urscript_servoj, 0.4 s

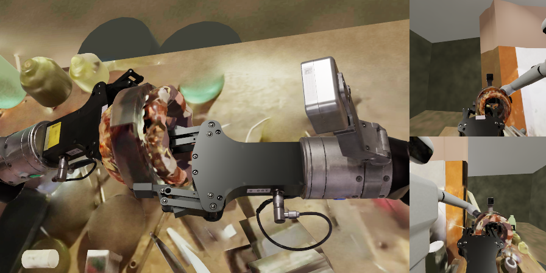R joints 37 48 -57 -97 73 -16 61, 326 7 304, -17 93 32, 98 18 1, 31. L joints -51 59 77 -100 -79 -30 -43, 399 39 295, 17 -94 30, -98 -17 0, 24. Camera 156 -217 715, 42 36 -83, 16 -93 -33
servoj([0.6540, 0.8309, -1.0021, -1.6991, 1.2691, -0.2769, 1.0626]) # right
rq_move(145) # right
servoj([-0.8859, 1.0243, 1.3401, -1.7393, -1.3792, -0.5169, -0.7513]) # left
rq_move(167) # left

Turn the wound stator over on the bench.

servoj([0.6456, 0.8389, -1.0011, -1.6867, 1.2747, -0.2781, 1.0820]) # right
rq_move(89) # right
servoj([-0.8852, 1.0227, 1.3369, -1.7374, -1.3825, -0.5241, -0.7457]) # left
rq_move(255) # left
